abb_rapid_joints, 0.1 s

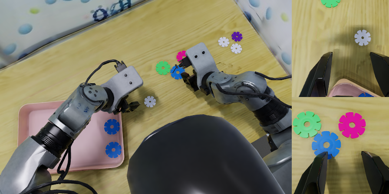R joints -21 -32 4 -21 62 66 -31, 288 -171 23, 62 6 -78, 10 -100 0, 41. L joints -74 48 -68 -4 -47 44 -31, 279 5 53, 7 -59 -81, -99 -14 1, 51. Camera 87 48 713, 25 -11 -96, -39 -92 0
T_ROB_R: MoveAbsJ [-21.1,-32.5,3.7,-20.7,62.5,66.4,-31.1], vmax, fine, tool0;
T_ROB_R: g_MoveTo 41.0;
T_ROB_L: MoveAbsJ [-73.5,48.0,-67.5,-3.6,-47.1,43.8,-31.3], vmax, fine, tool0;
T_ROB_L: g_MoveTo 51.0;

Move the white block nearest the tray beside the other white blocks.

T_ROB_R: MoveAbsJ [-21.4,-31.2,5.9,-23.2,62.8,67.1,-32.1], vmax, fine, tool0;
T_ROB_R: g_MoveTo 41.6;
T_ROB_L: MoveAbsJ [-73.3,52.2,-68.0,-6.1,-46.2,41.5,-34.5], vmax, fine, tool0;
T_ROB_L: g_MoveTo 51.6;
